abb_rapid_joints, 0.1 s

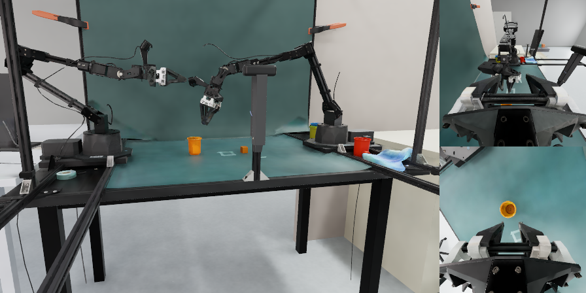R joints -4 26 -13 -1 56 23, 40 80 134, 2 35 -94, 90 -42 -14, 38. L joints 0 -55 67 0 -8 0, 0 178 293, 0 -100 -7, -100 0 1, 65. Camera -1091 287 271, 95 -22 -21, -23 -97 0
T_ROB_R: MoveAbsJ [-4.1,25.6,-12.6,-0.7,56.1,22.5], vmax, fine, tool0;
T_ROB_R: g_MoveTo 37.9;
T_ROB_L: MoveAbsJ [-0.3,-55.5,67.5,-0.4,-8.5,0.0], vmax, fine, tool0;
T_ROB_L: g_MoveTo 65.2;

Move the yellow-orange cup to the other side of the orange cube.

T_ROB_R: MoveAbsJ [-4.4,28.0,-17.4,-1.1,59.3,24.4], vmax, fine, tool0;
T_ROB_R: g_MoveTo 37.0;
